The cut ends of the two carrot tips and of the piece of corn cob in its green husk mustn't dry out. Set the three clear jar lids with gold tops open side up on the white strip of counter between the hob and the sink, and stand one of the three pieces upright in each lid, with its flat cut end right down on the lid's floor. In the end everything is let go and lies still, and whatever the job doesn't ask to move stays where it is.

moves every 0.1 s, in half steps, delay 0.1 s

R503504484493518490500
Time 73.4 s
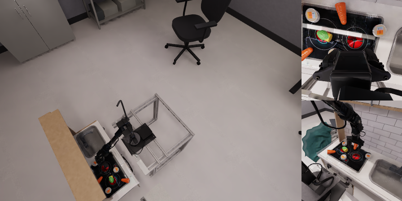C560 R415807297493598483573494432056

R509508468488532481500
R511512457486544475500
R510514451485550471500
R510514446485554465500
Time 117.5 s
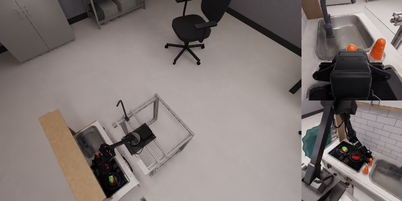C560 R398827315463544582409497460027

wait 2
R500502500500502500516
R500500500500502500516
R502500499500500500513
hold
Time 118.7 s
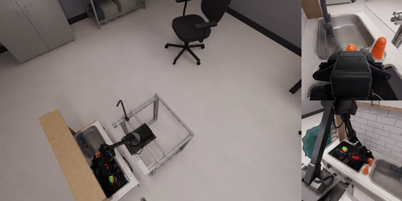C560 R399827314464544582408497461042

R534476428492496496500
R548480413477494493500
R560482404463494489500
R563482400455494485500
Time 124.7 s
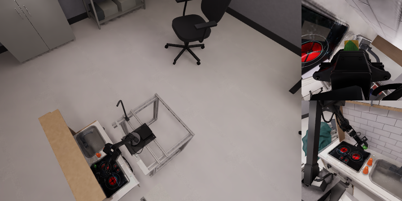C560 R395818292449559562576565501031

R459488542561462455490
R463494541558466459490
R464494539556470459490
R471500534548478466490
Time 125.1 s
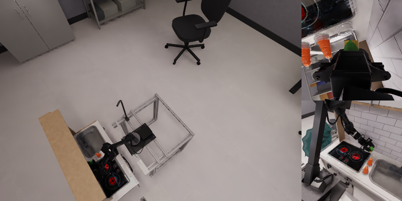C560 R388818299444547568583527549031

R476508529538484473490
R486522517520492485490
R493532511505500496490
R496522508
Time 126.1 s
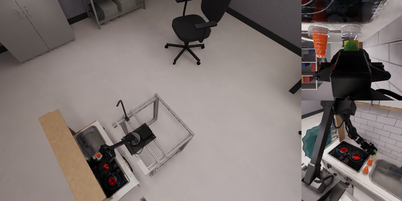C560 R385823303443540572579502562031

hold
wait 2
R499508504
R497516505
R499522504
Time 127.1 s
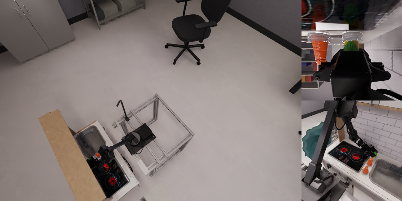C560 R384827305444538573580502561031

R497512503
R497516503
R501518502
R500512500
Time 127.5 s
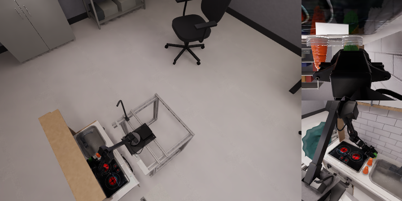C560 R384829305444538573580502561031

R501506497
hold
R499504498
R499504498
R500504500
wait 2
R500502500499500498514
R499502498499500498514
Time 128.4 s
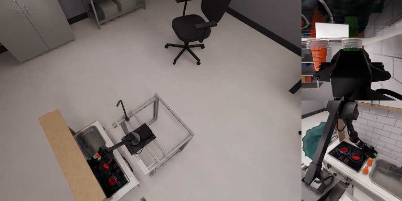C560 R383830305443538573579502561032

R500502500500500500511
hold
hold
hold
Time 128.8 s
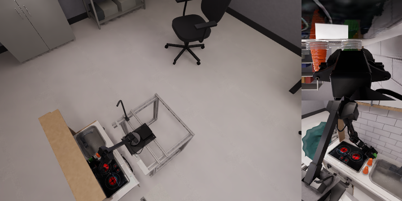C560 R383830305443539573579502561043

hold
R511484488
R522470476502502499500
R529464466
R533456458
R537452451500496500510
R536452449500498500510
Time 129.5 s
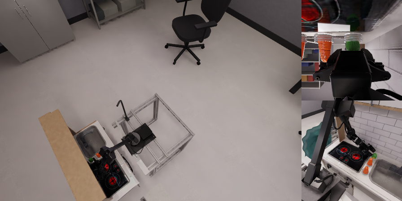C560 R388825300445539574581501559046

R534456454498498501505
R529460457
R519474473
R508486487
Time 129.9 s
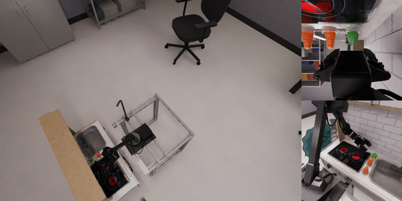C560 R393819293445539574580501560053

R505492494
R503492495
R505494494
R505494494
R503494495
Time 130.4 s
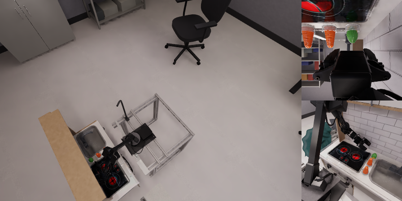C560 R394818293445539573580501560053

R501498497
R501498497
hold
hold
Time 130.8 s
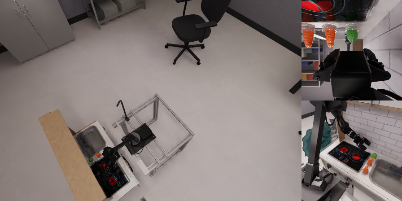C560 R394817292444539573580501560053

hold
hold
hold
hold
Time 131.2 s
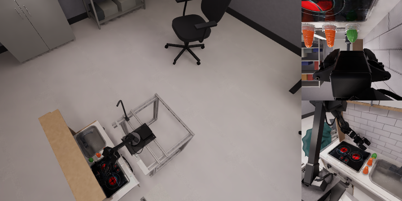C560 R394817292444539573580501560053

hold
hold
hold
hold
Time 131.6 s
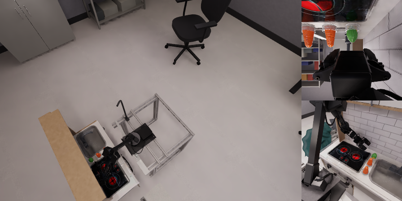C560 R394817292444539573580501560053

hold
hold
hold
hold
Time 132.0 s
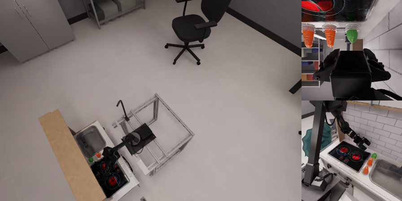C560 R394817292444539573580501560053

done
